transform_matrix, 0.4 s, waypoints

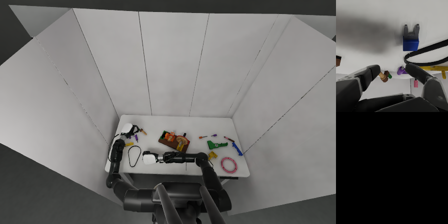R 364 215 58, 67 30 -67, -42 91 -2, 36, tips -9 121 178, -7 179 178, -9 119 109, -35 125 113, -59 129 105. L 550 306 145, 30 -54 -79, 88 -16 45, 0, tips 4 145 172, 6 162 174, 12 121 112, 39 124 115, 64 129 106. Camera -107 55 1200, 64 -1 -77, 1 -100 1
right matrix: -0.604 -0.424 0.674 0.364 -0.297 0.905 0.304 0.215 -0.739 -0.017 -0.673 0.058; gripper: 0.036; thumb: -0.009 0.121 0.178; index: -0.007 0.179 0.178; middle: -0.009 0.119 0.109; ring: -0.035 0.125 0.113; little: -0.059 0.129 0.105
left matrix: 0.370 0.880 0.297 0.550 0.824 -0.164 -0.542 0.306 -0.428 0.446 -0.786 0.145; gripper: 0.000; thumb: 0.004 0.145 0.172; index: 0.006 0.162 0.174; middle: 0.012 0.121 0.112; ring: 0.039 0.124 0.115; little: 0.064 0.129 0.106

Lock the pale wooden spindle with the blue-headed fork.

right matrix: -0.569 -0.525 0.633 0.355 -0.346 0.851 0.395 0.243 -0.746 0.006 -0.666 0.032; gripper: 0.042; thumb: -0.009 0.122 0.178; middle: -0.009 0.119 0.108
left matrix: 0.371 0.880 0.296 0.550 0.824 -0.165 -0.542 0.306 -0.428 0.445 -0.786 0.145
